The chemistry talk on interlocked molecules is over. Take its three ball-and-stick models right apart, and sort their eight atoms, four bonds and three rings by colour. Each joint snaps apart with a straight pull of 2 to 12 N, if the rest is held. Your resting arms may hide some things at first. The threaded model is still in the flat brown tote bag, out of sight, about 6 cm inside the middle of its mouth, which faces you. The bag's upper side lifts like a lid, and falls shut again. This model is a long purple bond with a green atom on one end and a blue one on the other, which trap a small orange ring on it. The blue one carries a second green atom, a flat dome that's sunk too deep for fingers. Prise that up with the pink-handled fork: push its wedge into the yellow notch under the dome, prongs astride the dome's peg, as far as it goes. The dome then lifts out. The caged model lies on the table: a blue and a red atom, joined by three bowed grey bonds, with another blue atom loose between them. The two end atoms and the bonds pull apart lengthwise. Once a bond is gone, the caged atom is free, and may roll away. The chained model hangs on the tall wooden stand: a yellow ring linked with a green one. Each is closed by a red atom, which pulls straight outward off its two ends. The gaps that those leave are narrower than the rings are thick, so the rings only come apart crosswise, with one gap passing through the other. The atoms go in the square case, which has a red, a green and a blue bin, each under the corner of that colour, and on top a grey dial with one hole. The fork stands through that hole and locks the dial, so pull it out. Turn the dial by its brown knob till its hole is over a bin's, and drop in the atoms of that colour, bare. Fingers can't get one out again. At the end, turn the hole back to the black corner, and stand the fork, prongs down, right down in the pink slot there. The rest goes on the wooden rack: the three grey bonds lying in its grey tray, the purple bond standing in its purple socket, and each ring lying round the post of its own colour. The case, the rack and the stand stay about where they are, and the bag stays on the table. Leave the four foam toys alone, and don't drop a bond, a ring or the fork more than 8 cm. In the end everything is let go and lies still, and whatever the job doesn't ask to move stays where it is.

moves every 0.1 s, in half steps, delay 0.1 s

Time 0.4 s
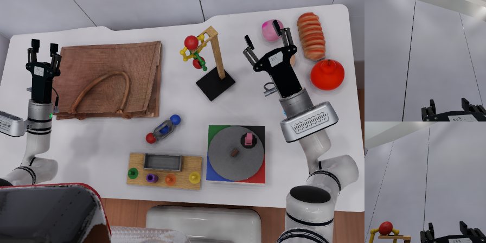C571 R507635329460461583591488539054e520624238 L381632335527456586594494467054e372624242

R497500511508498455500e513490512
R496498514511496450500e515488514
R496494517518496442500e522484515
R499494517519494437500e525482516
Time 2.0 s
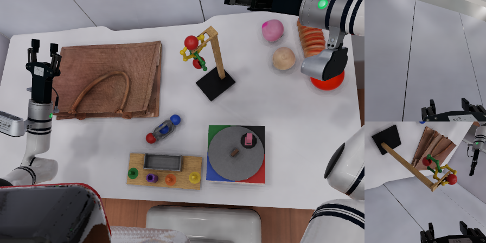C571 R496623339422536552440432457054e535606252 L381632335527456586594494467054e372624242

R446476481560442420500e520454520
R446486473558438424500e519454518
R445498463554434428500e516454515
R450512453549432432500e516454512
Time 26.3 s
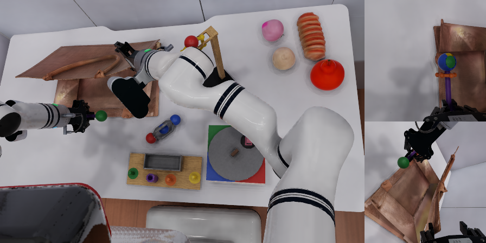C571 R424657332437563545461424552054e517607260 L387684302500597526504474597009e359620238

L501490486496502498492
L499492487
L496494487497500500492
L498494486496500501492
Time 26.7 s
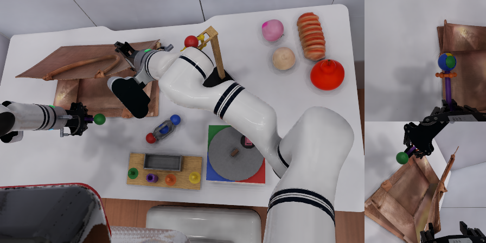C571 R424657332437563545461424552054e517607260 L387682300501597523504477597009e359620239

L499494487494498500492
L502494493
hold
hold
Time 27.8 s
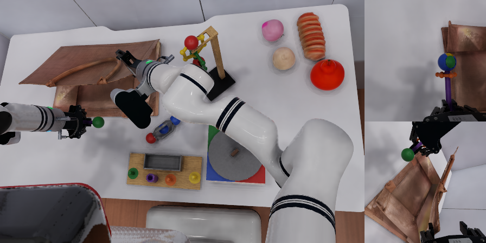C571 R424662328437561548460422548054e518612256 L386681297501598520503480598009e359620239

R496560463510500499500
R495560461507500499500
R496558469507502502500
R499566472508502500500
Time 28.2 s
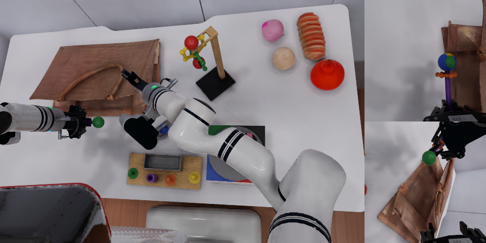C571 R423672321437558552460419542054e517620246 L386681297501598520503480598009e359620239

R500562473507500499500e492522464
R507552478507500499500e499516469
R521548484510500499500
R545528481499504499479
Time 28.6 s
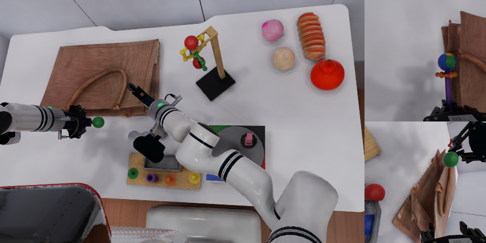C571 R423682318437555555460417538054e516625239 L386681297501598520503480598009e359620239

R562498482492506500479
R574478487490506501486
R559498491492504497500
R557500486485510495500
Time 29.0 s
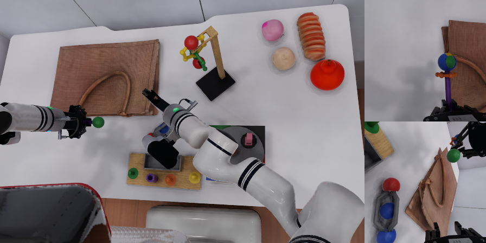C571 R434682314439556555462418541034e525624235 L386681297501598520503480598009e359620239

R561494472476514497500
R562494474477514499500
R568500471476514497500
R571494469473514497500
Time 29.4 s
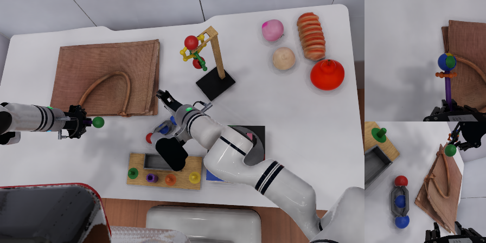C571 R444680310444564552465425556034e532621233 L386681297501598520503480598009e359620239

R562494474478512496500
R562496474478514496500e526486490
R566494468473516497500e529484490
R558496469476512497500
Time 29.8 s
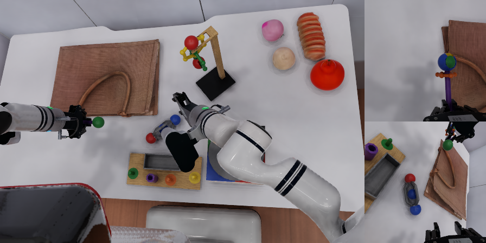C571 R456677304449573545471436571034e539618232 L386681297501598520503480598009e359620239

R561496470478512496500
R566492468473514497500
R560494474478512496500
R561494472478512496500
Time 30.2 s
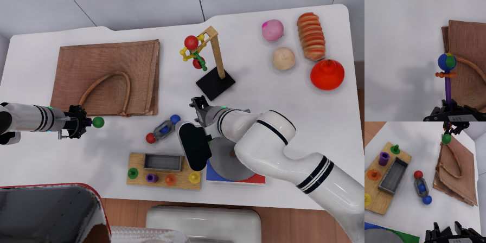C571 R466676299453580538477448582034e544613232 L386681297501598520503480598009e359620239

R564490467475514499500
R560492474477514499500
R558492472476514497500
R564490467473514497500
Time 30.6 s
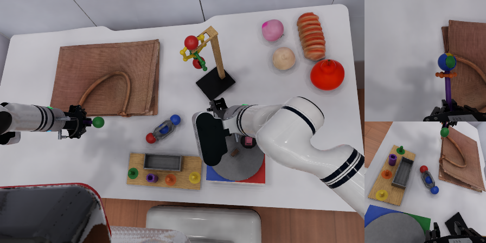C571 R478673293457586528486464592034e551606232 L386681297501598520503480598009e359620239

R561492472478512496500
R561492472478514496500
R560490471476514497500
R558492475477512499500
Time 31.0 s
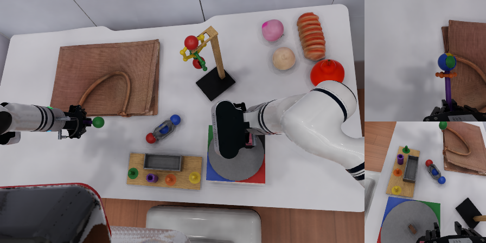C571 R488671288460590518494477597034e555601232 L386681297501598520503480598009e359620239

R535496485486506499500
R528496486489506497500
R526494485489506499500
R531496486489506499500
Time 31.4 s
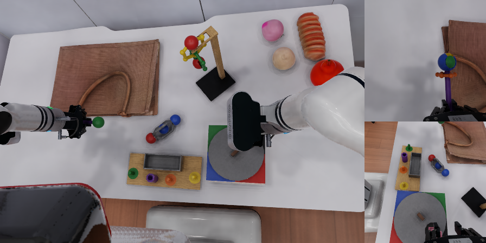C571 R497669284461592510500490599034e557597232 L386681297501598520503480598009e359620239

R526498487490506498500
R522498489493504498500
R517498492493504498500
R516500494493504498500
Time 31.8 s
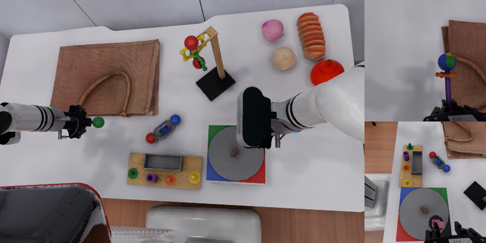C571 R501669282462592506503495600034e558595232 L386681297501598520503480598009e359620239

R515498492494504500500
R515498492494504500500
R515500492494504500500
R510500494482538500500
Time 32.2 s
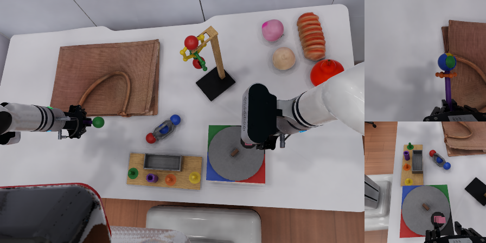C571 R503668281462593503506499600034e559594232 L386681297501598520503480598009e359620239

R506500497469574501500
R504502499464584502500
R503502500464584502500
R500502497464584502500
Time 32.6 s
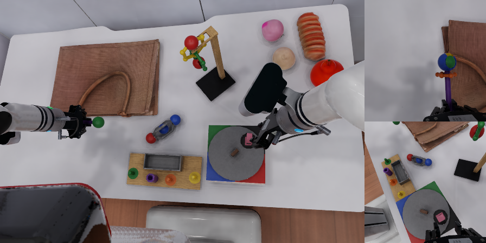C571 R504668281462593503555520581034e559594232 L386681297501598520503480598009e359620239

R500500497466584501500
R500502497464584502500e493516498
R499502499466584504500e492518500
R499504496464586502500
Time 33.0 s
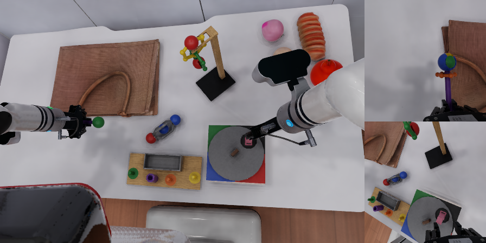C571 R504668281462593503590536525034e558595232 L386681297501598520503480598009e359620239

R500504494464584502500
R502502496464582502500
R502502496464584502500
R500502497464584502500
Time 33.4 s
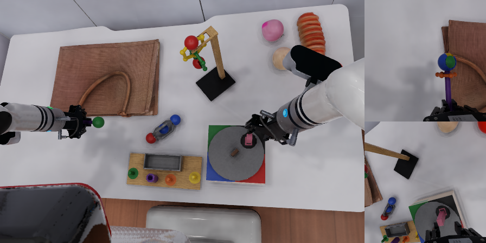C571 R504668281463593503583535457034e557597232 L386681297501598520503480598009e359620239

R499502496466584504500
R499502496464584502500
R502504496464584502500
R500502497466584504500
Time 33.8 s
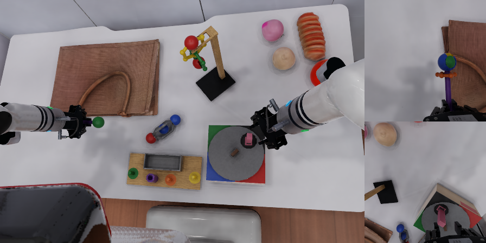C571 R504668281463593503538518409034e556598232 L386681297501598520503480598009e359620239

R502502496464586502500
R500504494479548500500
R499502496496508501500e494512500
hold
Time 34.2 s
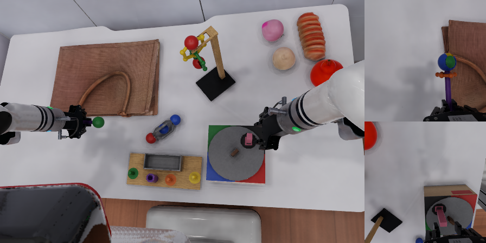C571 R504668281463593503493501400034e556600231 L386681297501598520503480598009e359620239

R500504494
R502504496
R502502496
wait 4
R493522501 L504500499504516502492
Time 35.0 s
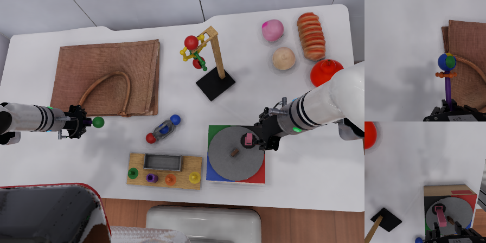C571 R504668281462593503494500400034e555601231 L386681297501598520503480598009e358620239

R483544502 L511500498508532503492
R477552502 L513500494508538503492
R479552503 L513500494508536503492
R486534502 L513500494508536503492
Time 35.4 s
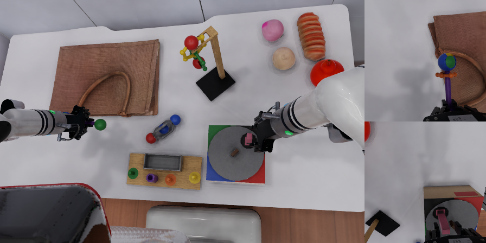C571 R501676281462593502494500400034e553605231 L389681297504597525525475593009e356619236

R491516502 L515500492508536503492
R497506503500500500466 L512500492508536503492
R499502501500500500466 L512502492505536503492
R499500501501500499478 L513500494507536505492
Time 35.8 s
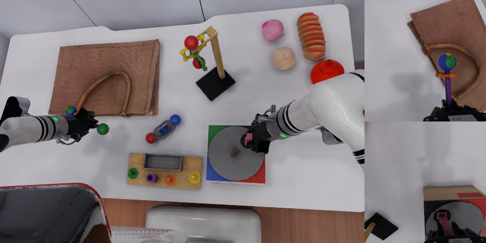C571 R500680281462593502494500400019e551607231 L392680296509595530550470581009e351617233

R500500503501500499485 L514500495508536503492
R499500501500500500485 L513500494508536503492
R499500501500500500485 L512500492508536503492
L513500494507536502492
